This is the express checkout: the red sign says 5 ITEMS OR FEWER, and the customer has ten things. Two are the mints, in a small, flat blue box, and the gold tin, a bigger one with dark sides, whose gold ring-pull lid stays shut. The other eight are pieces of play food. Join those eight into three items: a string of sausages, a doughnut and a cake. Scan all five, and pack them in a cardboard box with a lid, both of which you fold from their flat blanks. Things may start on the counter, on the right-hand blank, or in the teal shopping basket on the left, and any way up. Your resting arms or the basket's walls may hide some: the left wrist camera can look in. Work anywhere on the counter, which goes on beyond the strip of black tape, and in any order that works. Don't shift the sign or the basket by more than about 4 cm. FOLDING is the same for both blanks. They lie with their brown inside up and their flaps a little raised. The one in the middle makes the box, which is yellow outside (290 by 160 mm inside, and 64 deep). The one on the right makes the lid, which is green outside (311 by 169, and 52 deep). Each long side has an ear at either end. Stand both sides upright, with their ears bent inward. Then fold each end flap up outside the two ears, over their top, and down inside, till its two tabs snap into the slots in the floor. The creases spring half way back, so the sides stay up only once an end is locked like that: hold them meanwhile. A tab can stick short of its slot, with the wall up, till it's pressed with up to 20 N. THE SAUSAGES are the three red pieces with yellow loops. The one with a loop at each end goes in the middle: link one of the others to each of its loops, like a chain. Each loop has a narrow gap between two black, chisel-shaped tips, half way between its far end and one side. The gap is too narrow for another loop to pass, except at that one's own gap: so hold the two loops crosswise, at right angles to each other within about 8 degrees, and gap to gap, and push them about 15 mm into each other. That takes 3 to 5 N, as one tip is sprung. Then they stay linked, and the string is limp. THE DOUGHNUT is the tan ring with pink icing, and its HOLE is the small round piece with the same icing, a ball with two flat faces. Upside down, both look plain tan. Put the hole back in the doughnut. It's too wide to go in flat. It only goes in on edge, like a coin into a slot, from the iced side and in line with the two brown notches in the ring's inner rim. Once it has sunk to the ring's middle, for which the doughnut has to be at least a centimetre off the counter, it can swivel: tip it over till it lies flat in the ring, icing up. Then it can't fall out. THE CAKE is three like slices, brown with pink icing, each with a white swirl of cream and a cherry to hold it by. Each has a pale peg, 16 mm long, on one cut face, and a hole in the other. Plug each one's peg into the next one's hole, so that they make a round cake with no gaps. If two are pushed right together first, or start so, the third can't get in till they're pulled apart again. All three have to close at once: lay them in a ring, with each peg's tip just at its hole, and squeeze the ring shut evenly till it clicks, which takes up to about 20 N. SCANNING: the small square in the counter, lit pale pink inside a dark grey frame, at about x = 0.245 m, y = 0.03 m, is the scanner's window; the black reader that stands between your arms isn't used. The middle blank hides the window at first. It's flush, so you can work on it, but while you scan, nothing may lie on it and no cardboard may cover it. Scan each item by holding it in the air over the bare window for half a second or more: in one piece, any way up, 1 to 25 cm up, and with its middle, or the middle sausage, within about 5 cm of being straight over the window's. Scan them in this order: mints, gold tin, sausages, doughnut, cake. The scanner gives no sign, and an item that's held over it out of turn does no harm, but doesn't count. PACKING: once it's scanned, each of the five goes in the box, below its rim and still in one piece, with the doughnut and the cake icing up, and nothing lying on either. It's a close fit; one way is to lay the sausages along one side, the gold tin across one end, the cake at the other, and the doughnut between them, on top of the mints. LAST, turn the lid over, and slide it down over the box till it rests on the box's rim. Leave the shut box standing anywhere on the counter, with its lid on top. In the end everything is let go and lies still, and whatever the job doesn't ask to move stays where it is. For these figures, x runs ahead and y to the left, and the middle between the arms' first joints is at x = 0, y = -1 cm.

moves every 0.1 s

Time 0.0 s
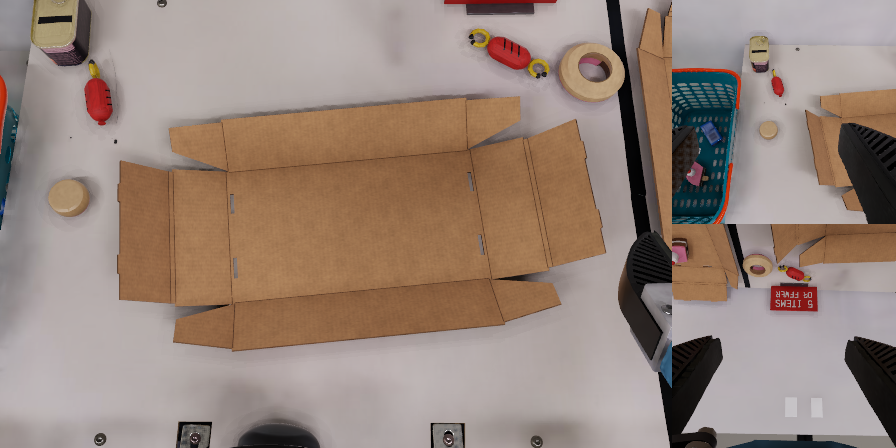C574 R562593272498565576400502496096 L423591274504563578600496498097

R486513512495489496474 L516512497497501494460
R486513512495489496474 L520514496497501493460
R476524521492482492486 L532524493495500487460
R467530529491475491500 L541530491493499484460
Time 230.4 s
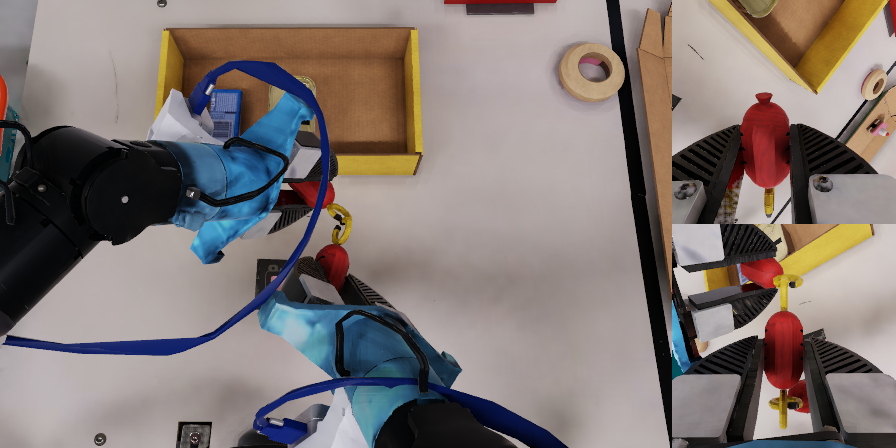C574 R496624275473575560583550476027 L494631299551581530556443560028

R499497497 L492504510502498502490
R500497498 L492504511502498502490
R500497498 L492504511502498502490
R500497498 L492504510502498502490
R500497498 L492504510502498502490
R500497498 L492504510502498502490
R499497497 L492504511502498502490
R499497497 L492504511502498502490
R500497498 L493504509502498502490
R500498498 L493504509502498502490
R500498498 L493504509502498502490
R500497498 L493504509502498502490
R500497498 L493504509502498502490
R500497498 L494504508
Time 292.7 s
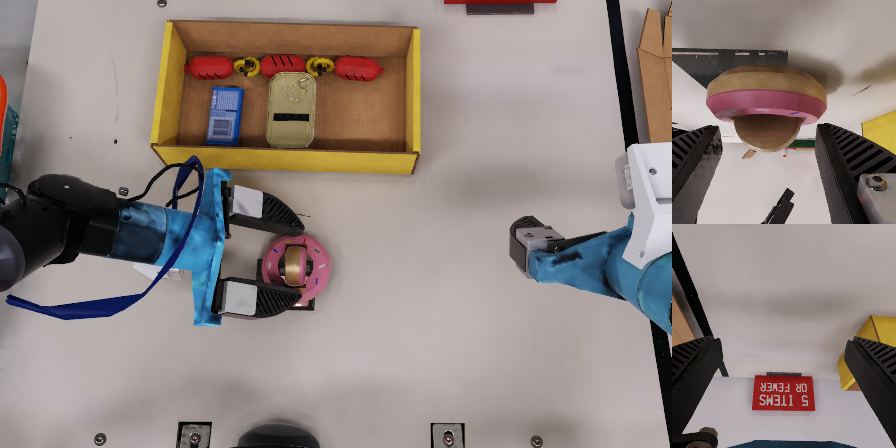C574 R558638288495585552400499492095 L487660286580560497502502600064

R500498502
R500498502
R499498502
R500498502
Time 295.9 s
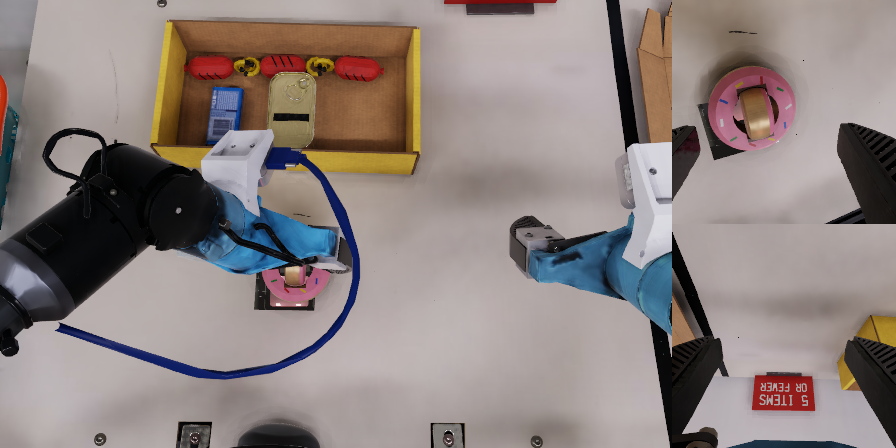C574 R558638288495585553400499492095 L488652283533594504593468481095

R499498502 L503491505528532507500
R500499502 L503493504528532508500
R500499502 L503494504528532507500
R500499502 L504500504525528506500
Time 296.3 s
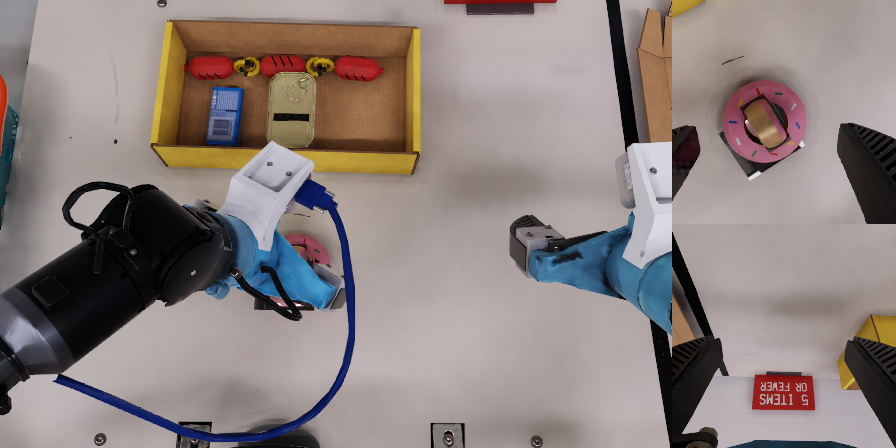C574 R558638288495585553400499492095 L487652283527594519582487444095

L505505505522525505500
L506503504515516503500
L506498503510509500500
L506494503506504498500
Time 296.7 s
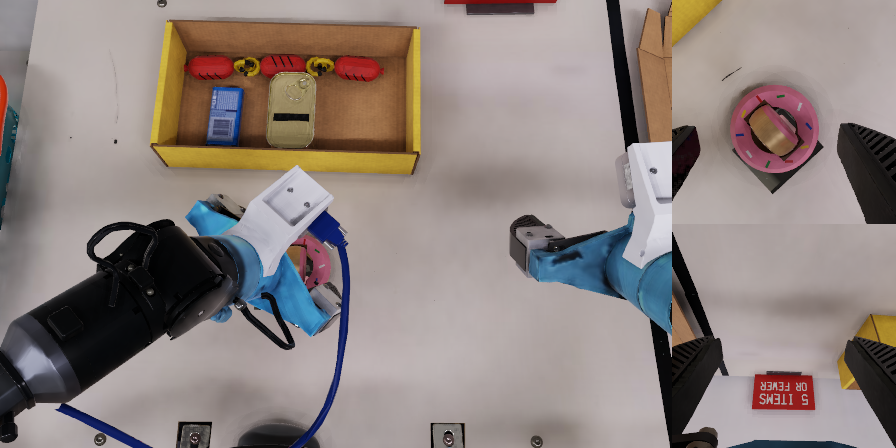C574 R558638288495585553400499492095 L487655283526593526572499431095

L506493502504503497500
L505493501504502497500
L505493501504502497500
L505493502504502497500
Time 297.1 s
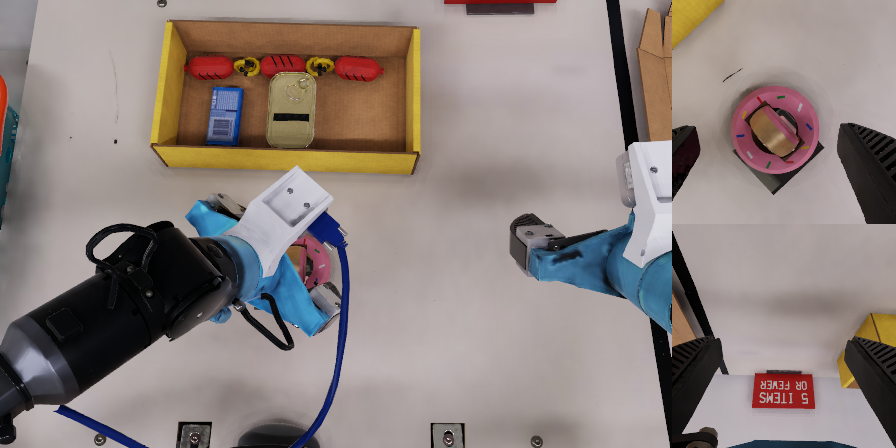C574 R558638288495585553400499492095 L487655283526593527572500430095

L506494501503502497500
L505494501503502498500
L505494501503502497500
L505494501503502498500
L505494501503502498500
L505494502503502497500
L506505501503502497500
L507517501503502498500
L507523501503501498500
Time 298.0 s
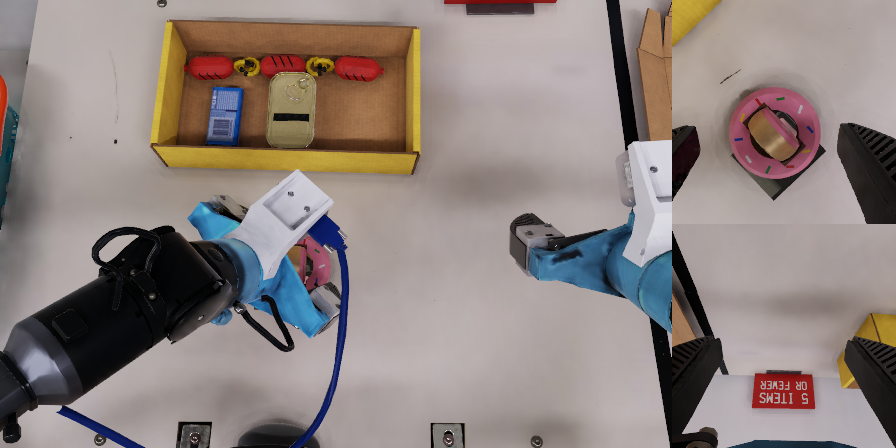C574 R558638288495585553400499492095 L487657283527592527571500430095

L506526501502501498500
L506523501502501498500
L506519501503501498500
L506511501503502498500
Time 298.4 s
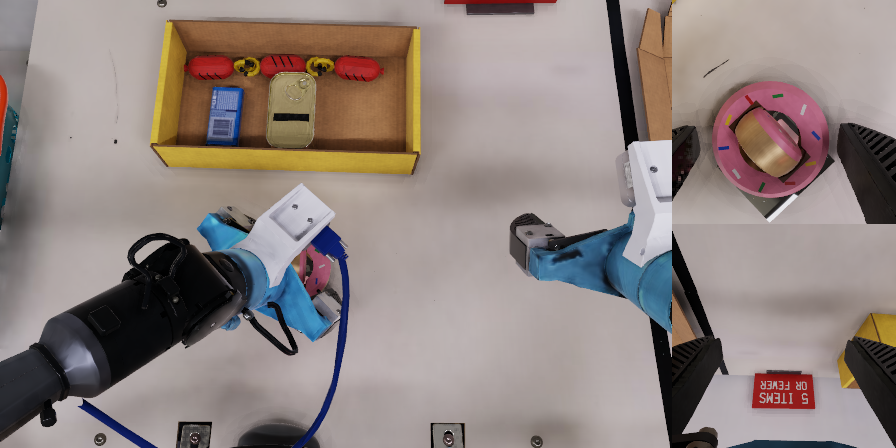C574 R558638288495585553400499492095 L487665283527592527571500430095

L506505501502502498500
L506500501502502498500
L505499501502501498500
L505499501502501498460
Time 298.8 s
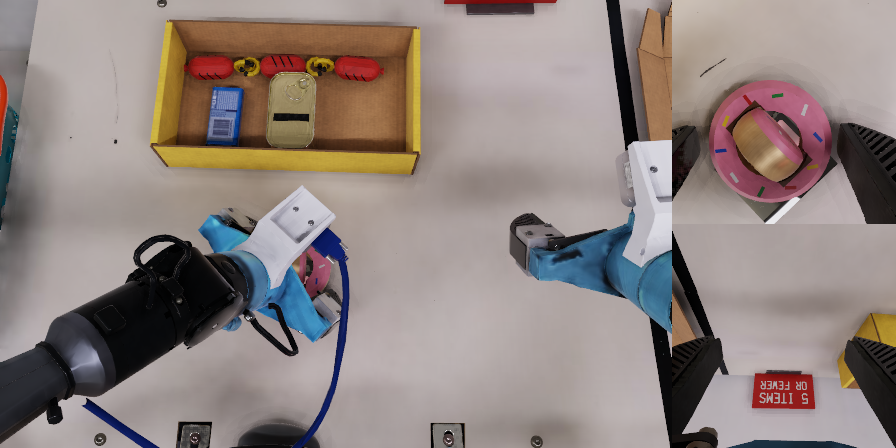C574 R558638288495585553400499492095 L487666283527592528571500430088

L505499501502501498460
L505499501502501498460
L505499501502501498460
L505499501502501498460
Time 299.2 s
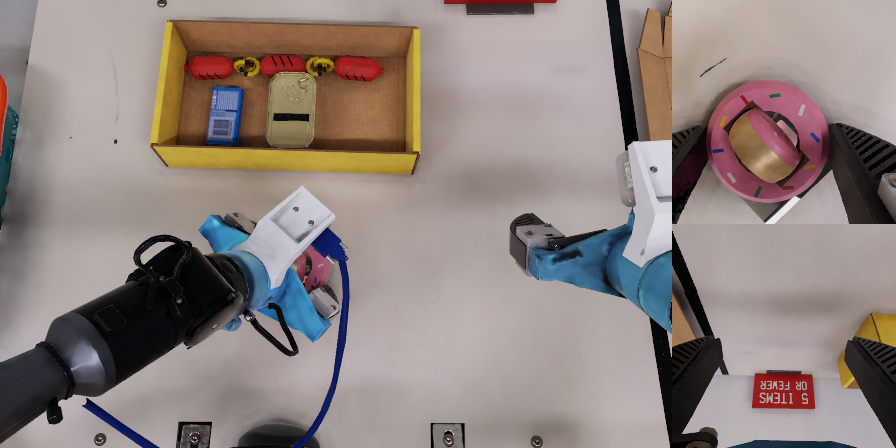C574 R558638288495585553400499492095 L487666283527592528571500430080

L505499501502501498460
L505493501502501498490
L505488500502501498490
L504484500
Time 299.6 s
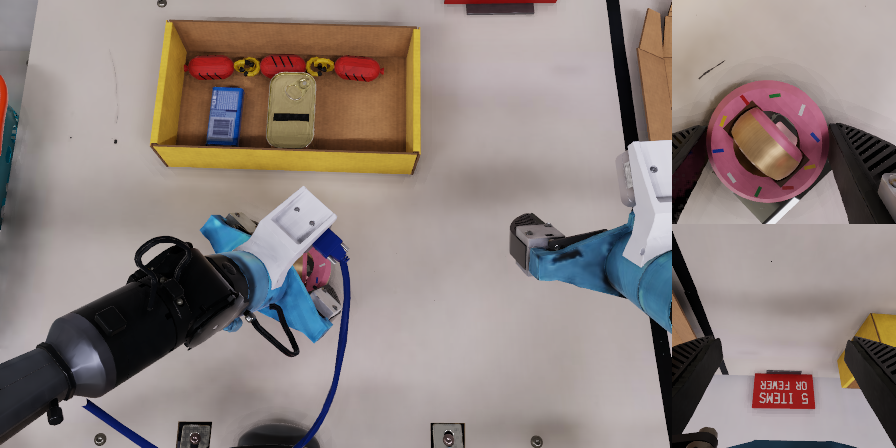C574 R558638288495585553400499492095 L488666283527592528571500429080

L503479500
L503480501
L504485502502501498490
L500492502
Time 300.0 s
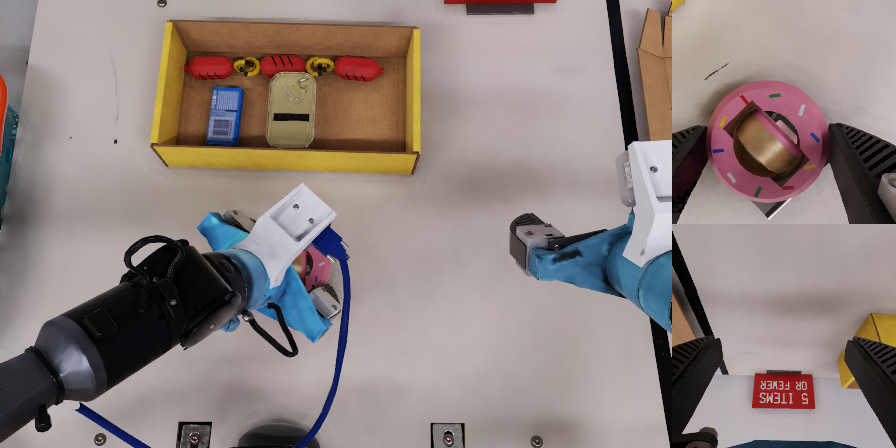C574 R558638288495585553400499492095 L488663283527592528571500429080

L495497502
L489498502
L484498503
L482496504502500498490
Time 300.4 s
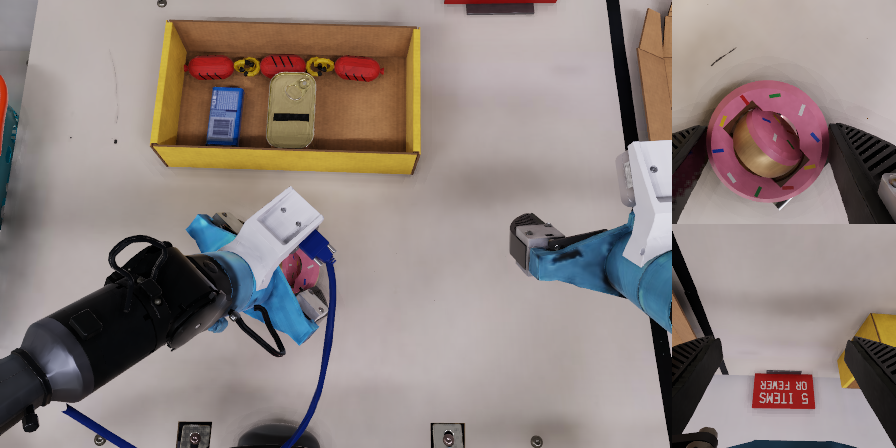C574 R558638288495585553400499492095 L484665283527592527570501429080

L482495504502500497490
L482496503502500498490
L481497503
L481497503
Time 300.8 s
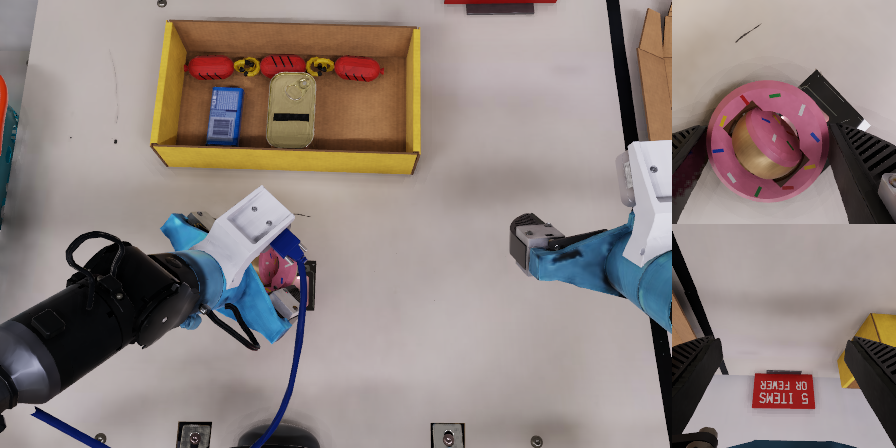C574 R558638288495585553400499492095 L477665283527592527570500429080

L481497503
L481497503
L481497503
L481497504
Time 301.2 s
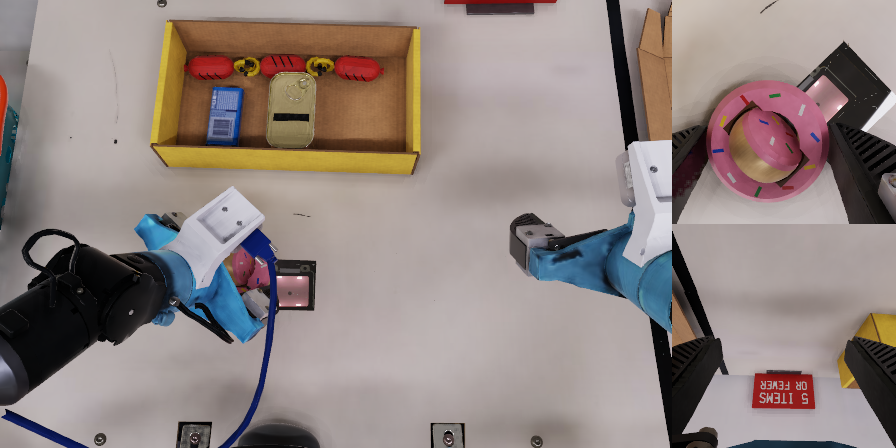C574 R558638288495585553400499492095 L470666283528592527570500429080

L482497504
L483498504
L483499503
L484501502
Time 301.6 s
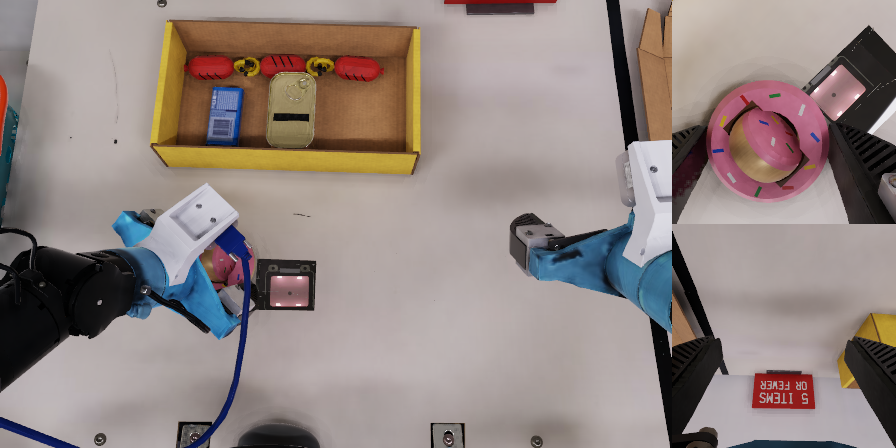C574 R558638288495585553400499492095 L465666284529591528570500429080

L484502500
L489502499
L493502498
L503483496
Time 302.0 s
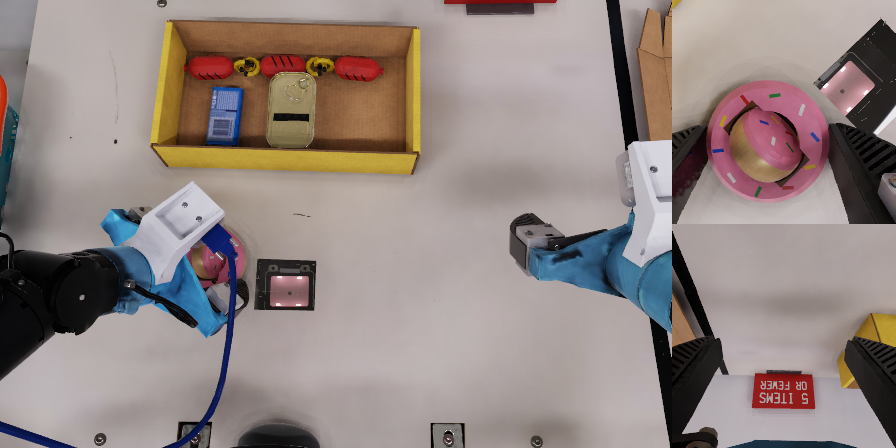C574 R558638288495585553400499492095 L463666285530591529570500429080

L511464495
L530456494
L546455496
L555460495
